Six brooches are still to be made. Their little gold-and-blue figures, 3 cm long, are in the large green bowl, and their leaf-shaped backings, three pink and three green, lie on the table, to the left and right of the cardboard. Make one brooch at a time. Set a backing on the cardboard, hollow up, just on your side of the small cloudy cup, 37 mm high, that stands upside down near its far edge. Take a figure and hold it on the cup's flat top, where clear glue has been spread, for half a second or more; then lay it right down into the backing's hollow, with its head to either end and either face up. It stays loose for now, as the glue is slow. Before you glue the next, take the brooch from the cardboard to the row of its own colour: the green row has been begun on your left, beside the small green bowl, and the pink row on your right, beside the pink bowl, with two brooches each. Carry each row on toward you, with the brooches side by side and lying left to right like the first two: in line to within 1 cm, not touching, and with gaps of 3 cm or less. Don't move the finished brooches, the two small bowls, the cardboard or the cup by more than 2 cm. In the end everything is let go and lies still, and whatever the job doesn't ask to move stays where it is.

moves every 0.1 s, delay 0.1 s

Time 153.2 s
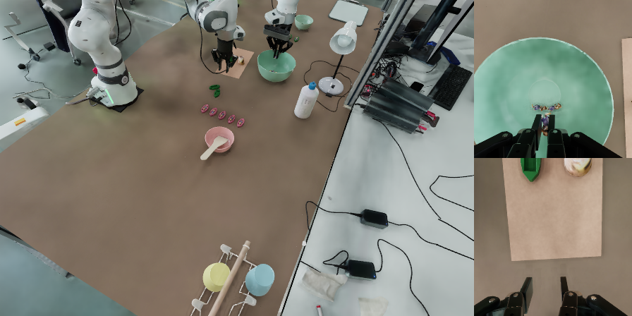C555 R494707536497600499593502464037e421560495 L561689546498600500411498545011e529591658

R493493457502497497500 L458496530501497498490
R493493457501497497500 L455495535501496497490
R493493457501497497500 L454495537501496497490
R494492459501496497500 L455496538501496497490
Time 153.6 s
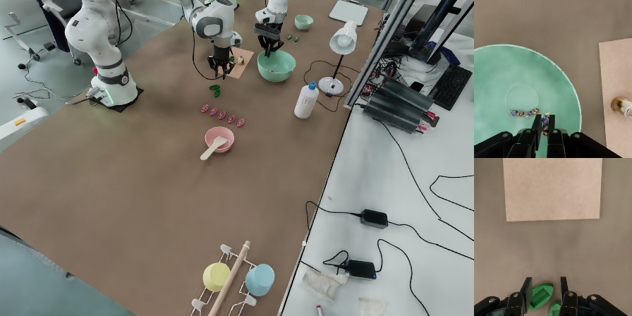C555 R491707522497600499594502467037e417556491 L549689549497600500411497546011e526584661

R496492463501497497500 L455496540500497497490
R497492466501497497500 L456497540500497497490
R498493470501497497500 L457497540500496497490
R500494477501498497500 L458503539500496497490
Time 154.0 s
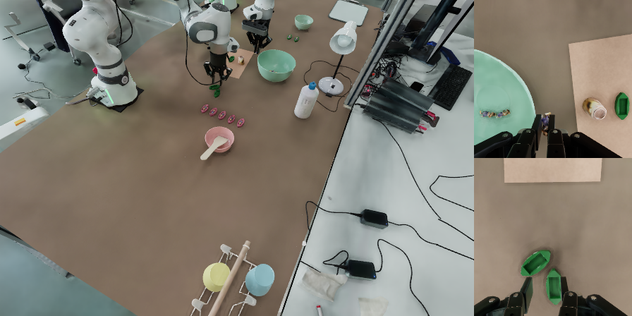C555 R487706510497600500595503470037e412554488 L536690556497600500411498546011e522576666

R502496483500498496500 L459509538500496497490
R504497488500499496500 L463513536500496498490
R505497494500499497500 L475510529500496498490
R507499496500499497500 L485513524499496498490
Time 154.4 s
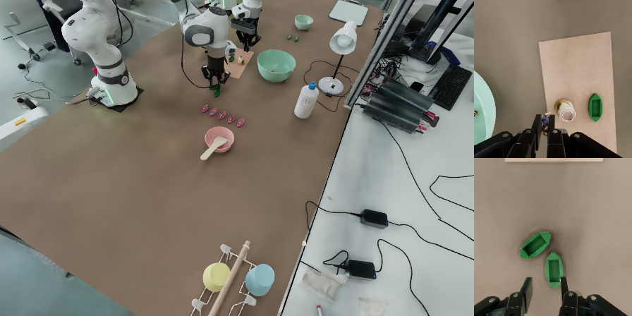C555 R485707504497600500596503471037e411553487 L523693563497600501411497545011e518571669

R508500497500499497500 L493514520499497497490
R509501498500499496500 L495516518499497497490
R509502498500499497500 L496516516499497497490
R510503498500499497500 L497515514499497497490
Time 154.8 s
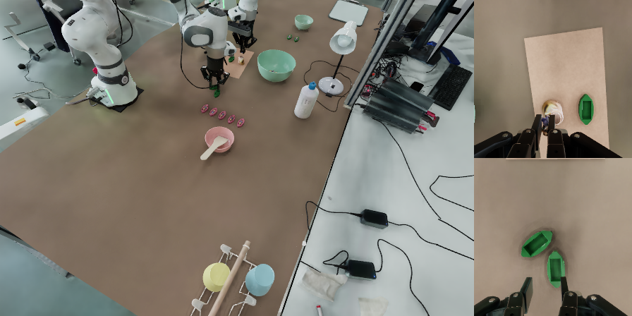C555 R485707504497600500596503471037e411553487 L520697566497600501411497545011e517571669

R510502498500499497500 L499514512499497496490
R511502498500499497500 L501514510500497496490
R511502498500499497500 L502514508500497496490
R511502498500499497500 L503514507499498496490
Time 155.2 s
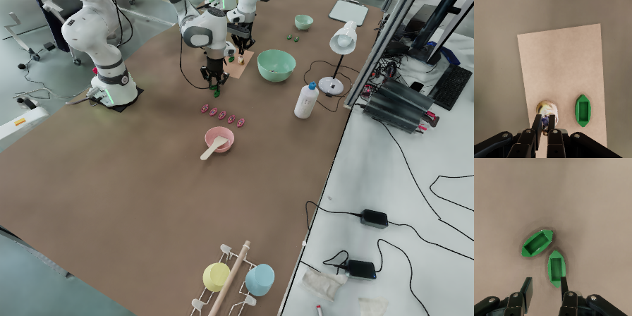C555 R484707504497600500596503471037e411553487 L518700567496600501410496544011e517571668

R511502499500499497500 L504514506499498496490
R509502499 L504512507499498496490
R507503500 L504508507499498496490
R505503501 L504505507499498496490
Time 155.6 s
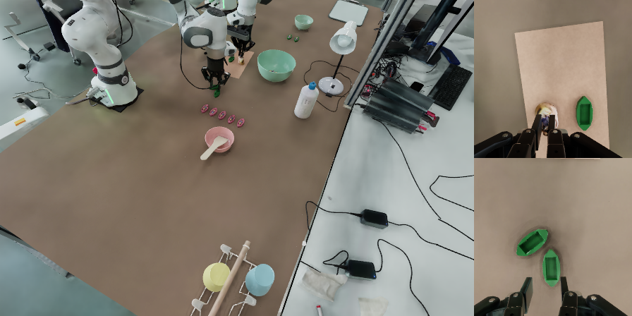C555 R486707503500600500596500472037e411553487 L518703567496600501411496545011e517572667

R504503502 L503503507499498496490
R503502502 L504503507499498496490
R503500502 L503503507500498496490
R503499501 L502502508500498497490
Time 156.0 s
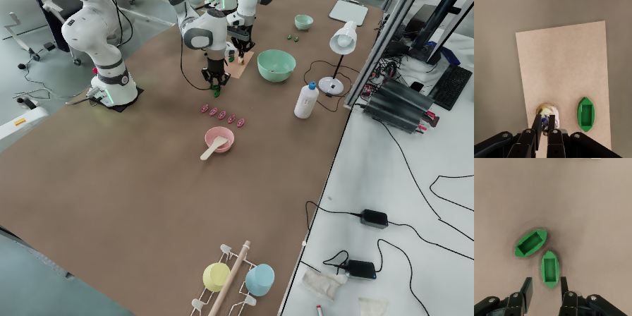C555 R487708503500600500596500473037e412554486 L519704567497600500410497544011e517572667

R502499501 L501500507
L501498505
L502496504
L502495503
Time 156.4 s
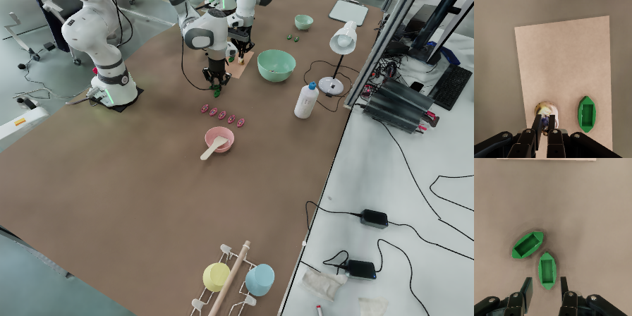C555 R488708503500600500596500472037e412554486 L519706568499600500410499543011e517572667

L501495502
L500497501
hold
hold
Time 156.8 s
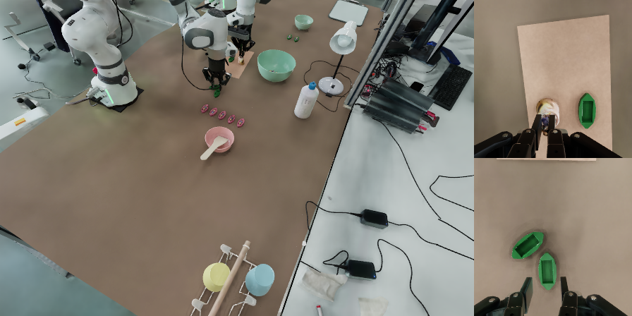C555 R488708503500600500596500472037e412554486 L519704569500600500410500543011e516571668

L499502500
L499502500
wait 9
L500503499
L500504499
L500505499
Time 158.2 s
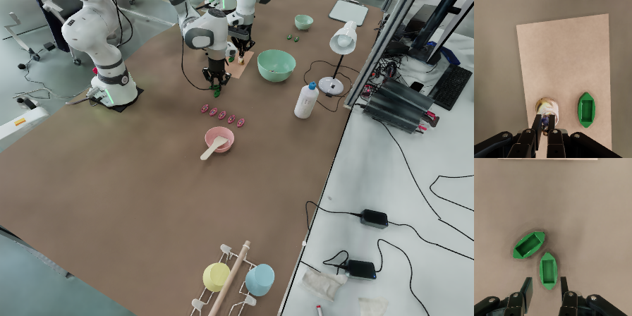C555 R487708503500600500596500472037e412554486 L519704569500600500410499543011e516571668

L500506498
L500506498
L501506497
L501506497
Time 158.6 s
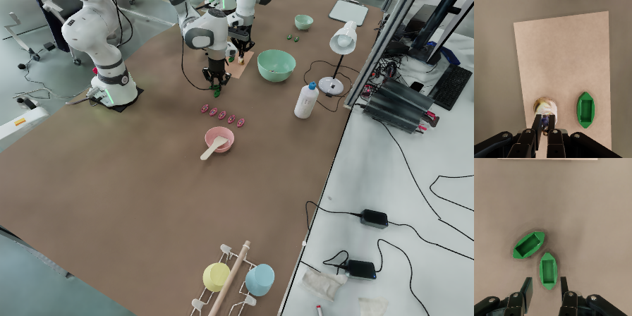C555 R487708503500600500596500472037e412554486 L519706570499600501410499543011e516571668

L501506496
L502504495
L502503495
L502503495
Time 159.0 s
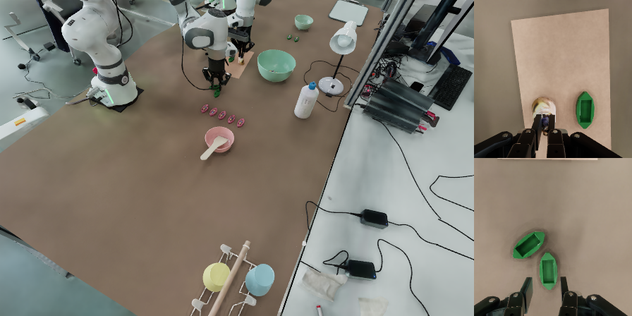C555 R487708503500600500596500472037e412554486 L519706570499600502410498543011e517572667

L502503495
L502503495
L502503495
L502503495
L502503496
L501503497
L501503498
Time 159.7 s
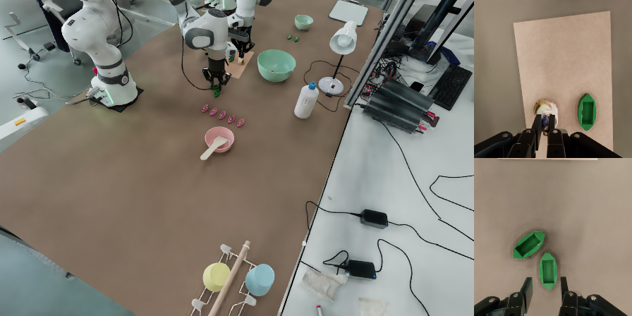C555 R487708503500600500596500472037e412554486 L519706569499600500410499543011e517572667

L500503499
L500503499
L500503499
L500503500
L500499500
L500496500
L500493500
L500490500
L500487500
L499484501
L496483503
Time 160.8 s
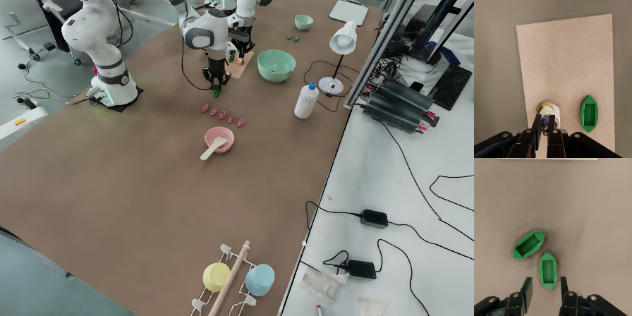C555 R487708503500600500596500472037e412554486 L520706568499600500410500543011e517572667

L493482506
L481484512
L470485517
L463490522501499500490
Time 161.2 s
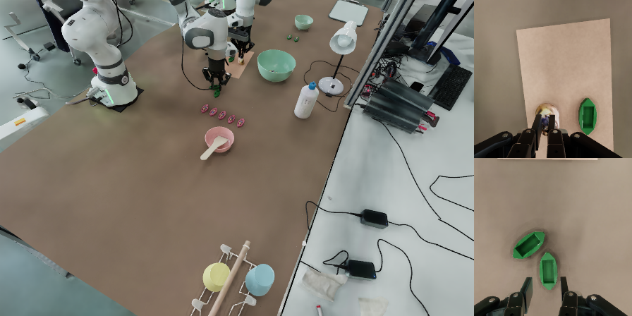C555 R487708503500600500596500472037e412554486 L518706568499600499410500543011e516572667

L463494526
L469496526
L480494523
L491496518
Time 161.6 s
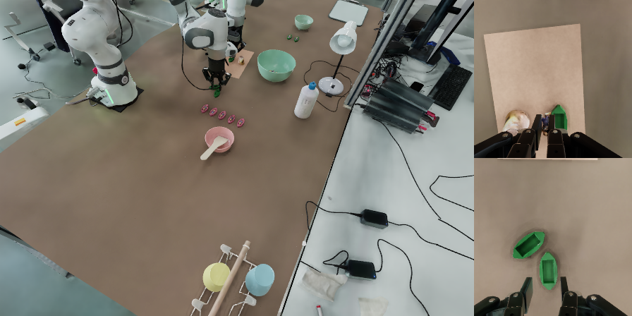C555 R487708503500600500596500472037e412554486 L507708571499600500409499542011e513571667

L498498515
L501499512
L501500511
L501499509
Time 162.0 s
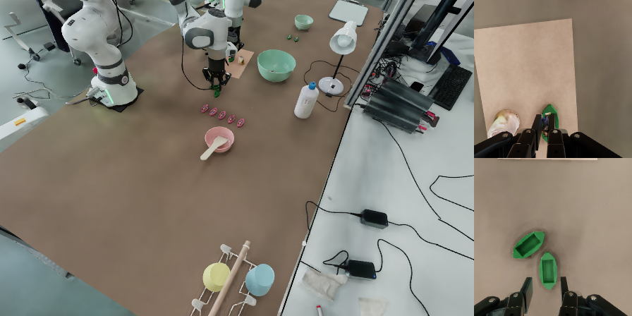C555 R487708503500600500596500472037e412554486 L505710573499600500409499542011e512571667

L500501508
L500503507
L499501507
L499502507
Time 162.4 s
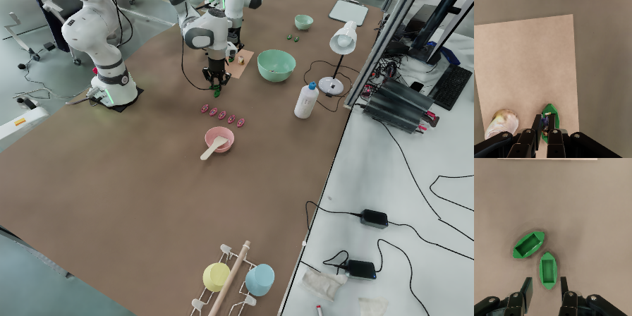C555 R487708503500600500596500472037e412554486 L506711573499600500409499542011e513572666

L499502506
L500500506
L500497506
L500495506
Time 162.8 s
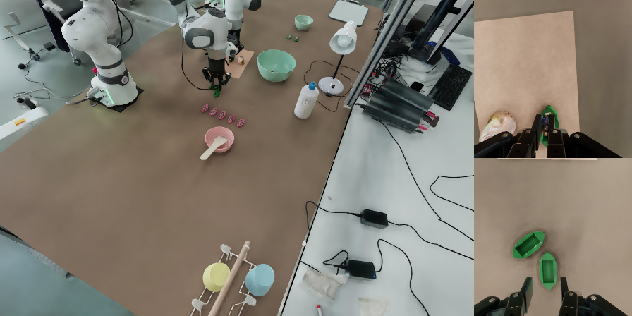C555 R487708503500600500596500472037e412554486 L506714574499600500409499542011e513573665

L500494505
L500494505
L500494505
L500494505
L500494506
L500494505
L500494505
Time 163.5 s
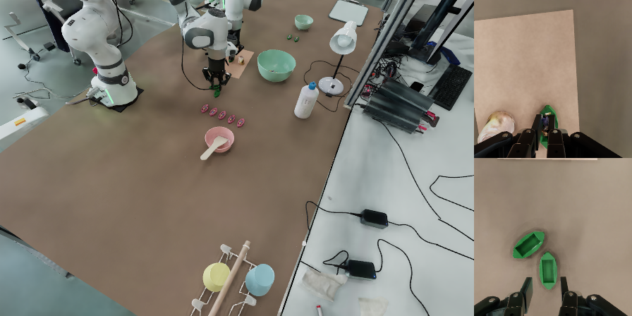C555 R487708503500600500596500472037e412554486 L505714574499600500409499542011e513572666

L500495503
L500497502
hold
hold
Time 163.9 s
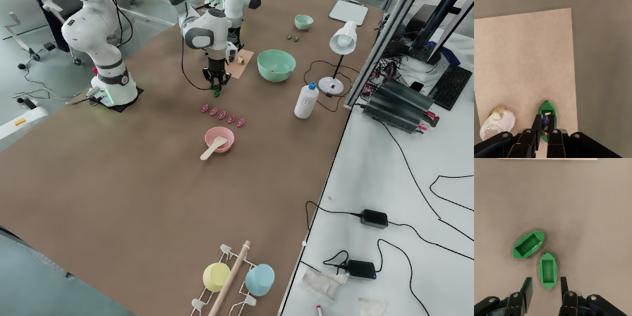C555 R487708503500600500596500472037e412554486 L506712575500600500409500542011e512571667

hold
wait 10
L500502500500497500490
L500502500500495500490
L500502500500495500490
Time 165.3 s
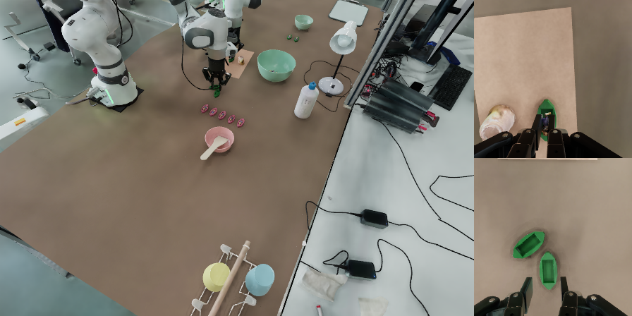C555 R487708503500600500596500472037e412554486 L506712575500600500409500541011e512571667

L500502500
hold
hold
L499503500
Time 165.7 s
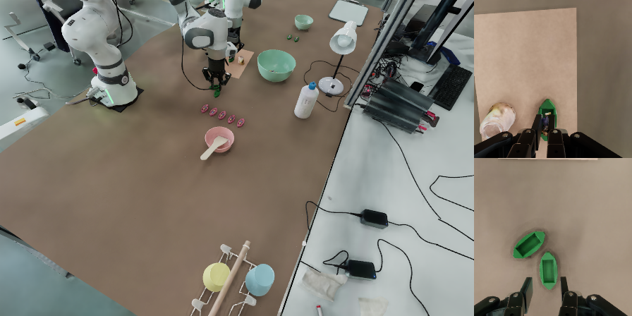C555 R487708503500600500596500472037e412554486 L506712575500600500407500538011e512571667

L499505500
L499506500
L499506500
L500504500
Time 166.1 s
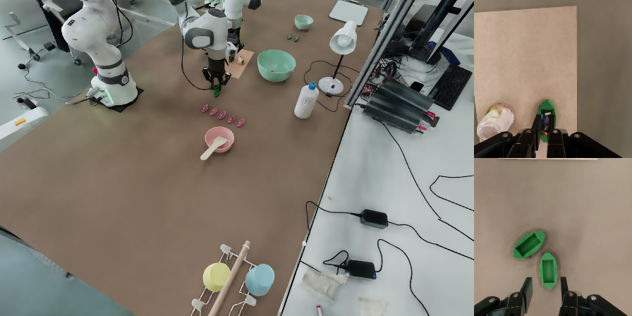C555 R487708503500600500596500472037e412554486 L506713576500600500407500537011e512571666

L500502499
hold
hold
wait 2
L500500499500500500529
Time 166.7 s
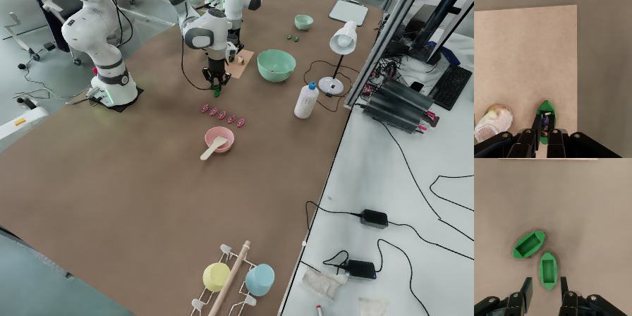C555 R487708503500600500596500472037e412554486 L506714576500600500407500537011e512572666

L500500500500500500529
R501506501500499500500 L500500500500500500529
R501511502 L500500500500501500519
R502515503500498500500 L500500500500501500506
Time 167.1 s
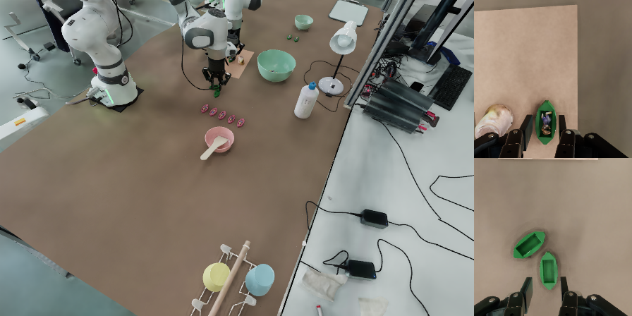C555 R487708503500600500596500472037e412554486 L506714576500600500407500537037e512572666

R503517502
R504519502 L500501500
R506521502 L500502500
R507522502 L500503500500502500500
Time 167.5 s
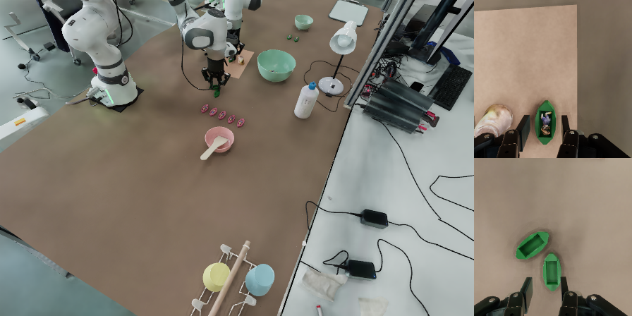C555 R486709504499600499596501473037e413555487 L506714576500600500407500537040e512572666

R507520502 L500503499
R508520502 L501504499500503500500
R508519502 L501504499500504500500
R509517502 L502503499500504500500
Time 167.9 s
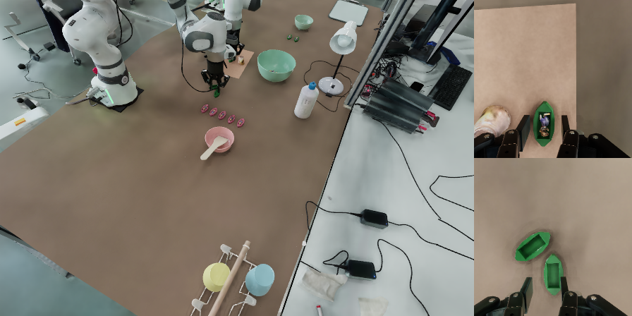C555 R485712504499600499596501473037e415556486 L505715576499600500407499538040e512572666

R509515502 L502502499500504500500
R510513502 L502501498500503499500
R510512502 L503500498500503499500
R510512502 L503500498
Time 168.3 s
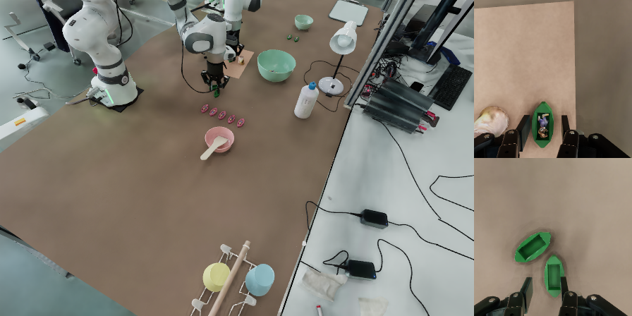C555 R485713504499600499596501473037e416556486 L505716576499600500408499539040e512573665

R508511502 L502500498
R506509502 L502500498
R504506501 L501500498
R502502501
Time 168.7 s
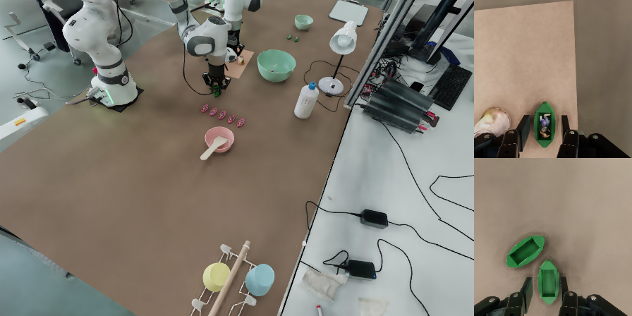C555 R487716504500600500596500474037e419558485 L506716576500600500409500541040e512573665

hold
R499497500
R499496499
R499496499
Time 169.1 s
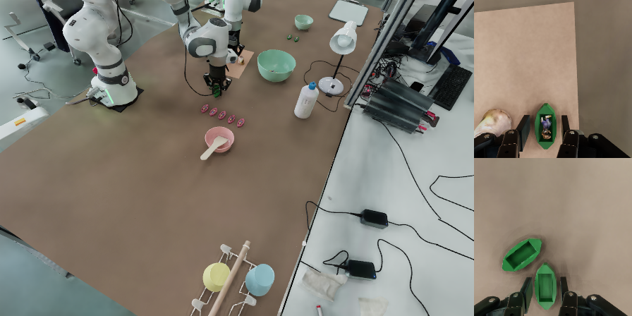C555 R488717504500600501596501474037e420559485 L506716575500600500409500541040e512573665

R499496498
R499496498
R499496498
R499496498
R498497498
R498497499
R497498499
R496499499
R496500499
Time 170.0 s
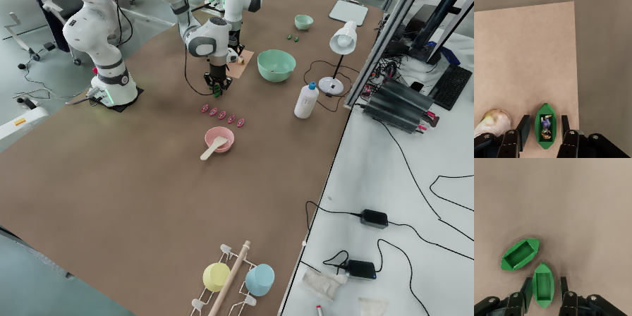C555 R489716504500600500596500474037e420559485 L506716575500600500409500541040e512573665

R496500499
R496500499
R498500499
hold
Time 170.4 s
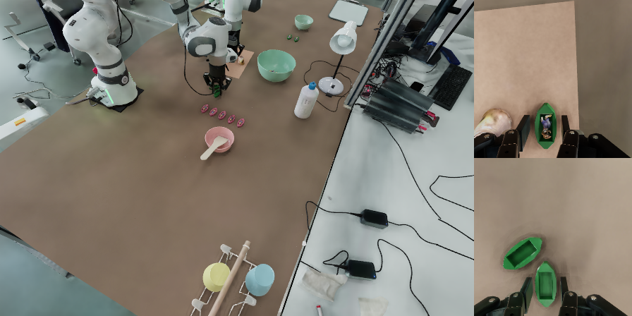C555 R488716504500600500596500474037e420558485 L506716575500600500409500541040e512573665

hold
hold
L500499500500500500460
L500499500500500500460
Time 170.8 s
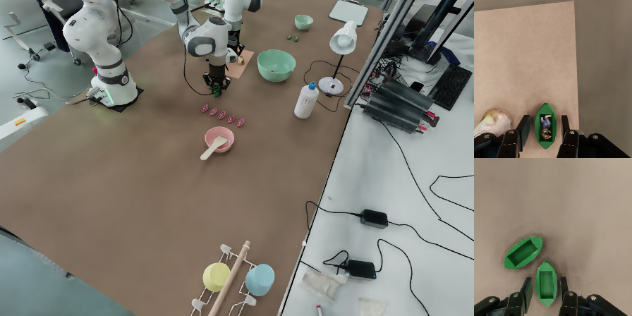C555 R488716504500600500596500474037e419558485 L506716575500600500409500541040e512573665

R500501500 L500499501500500500460
L500499501500500500475
L500499501500500500475
L500499501500500500475
R500501500500500500463 L501487504
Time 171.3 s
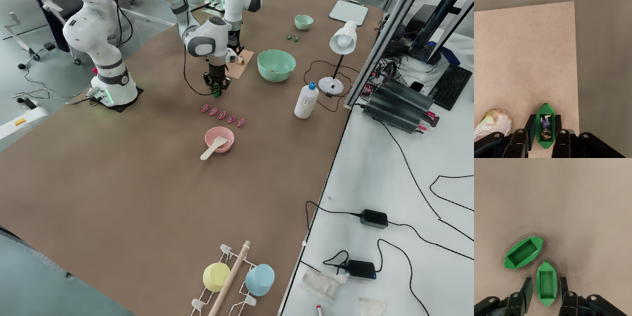C555 R488716504500600500596500474037e419558485 L506716575500600500409500541025e512573665

R500501500500500500463 L503475507
R500501500500500500465 L509475520
R500501500500500500475 L515478534
R500501500500500500475 L520486548
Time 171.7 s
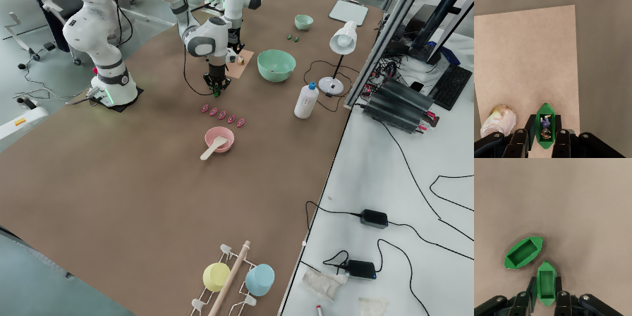C555 R488716504500600500596500474025e419558485 L507712576501600500409501541025e512571667

R500501500500500500475 L516492544
L517494544
L518495543498500503490
L521495545498500503490
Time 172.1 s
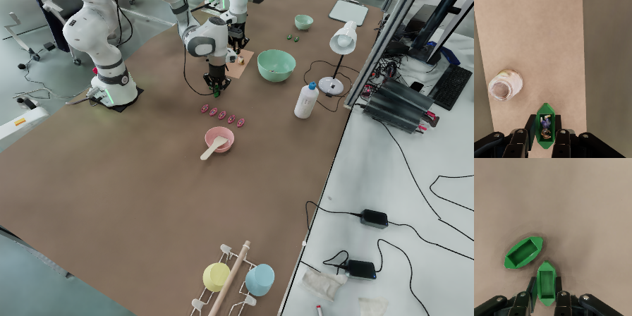C555 R488716504500600500596500474025e419558485 L514710586502600502409501542025e514566673

L516494538498500503490
R500493502 L520494537498499502490
R501485503 L522493536498499502490
R501477504 L527494538497499502490
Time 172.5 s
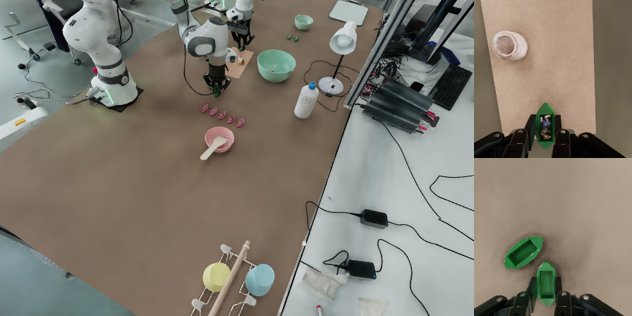C555 R488716504500600500596500474025e419558485 L521711596501600503409500542025e516562678

R501477505 L522494531497499502490
R502479519 L525494532497499502490
R503484532501501500490 L527494532497499501490
R503489543501502500490 L531494534
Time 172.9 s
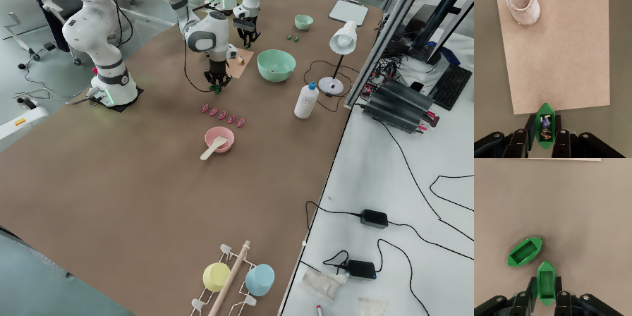C555 R488711506500600499596500473025e416556486 L530711604501600503410500543025e518560683

R504492538501503501490 L524494528
R507494542501503501490 L526494530
R510495545501504501490 L528495531498499501490
R511496551502504500490 L533495534
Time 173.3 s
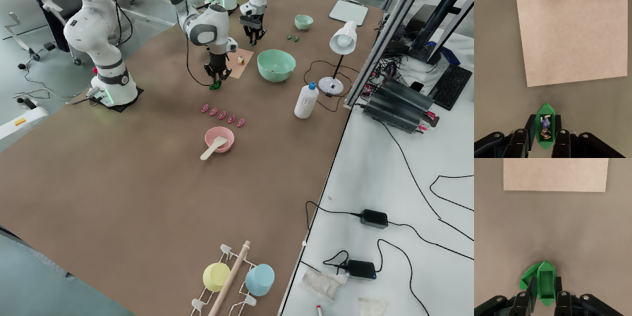C555 R488709516500600498596499471025e416556490 L539710611501600502410500543025e520559687

R510499544502503501490 L527495528
R510502546502503501490 L528495529497499501490
R511505547502504502490 L528495530497499501490
R513506553502504502490 L532495533497499500490
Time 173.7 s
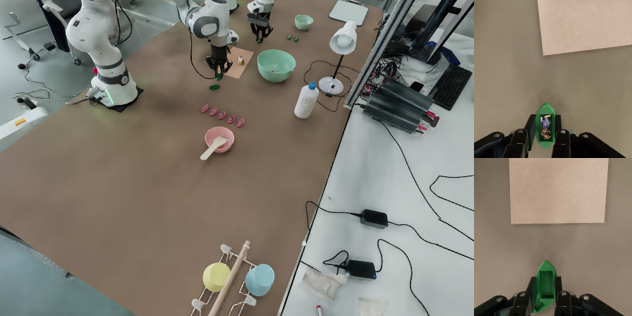C555 R490707527502600498595498468025e416556493 L548710618500600503410499543025e522558690

R512507545502503502490 L526495528497499500490
R513507546502502502490 L527495529497499500490
R513507548502503502490 L527494530497499500490
R514506552501503501490 L532494533497499500490
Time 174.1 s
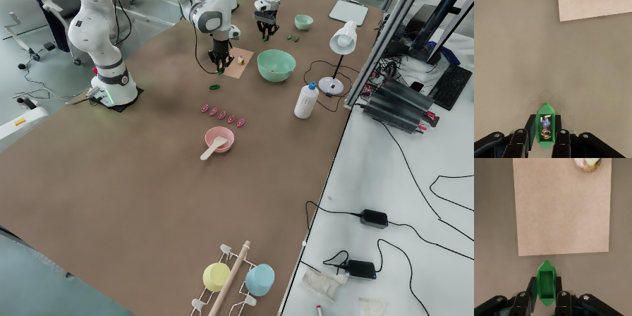C555 R492707538501600499594499465025e419558497 L558710625500600503410498544025e525557693

R513506544 L525495528497499500490
R514507545501502501490 L526495529497499500490
R517507546501503502490 L527495529497499500490
R520508550501503502490 L531495532497499500490
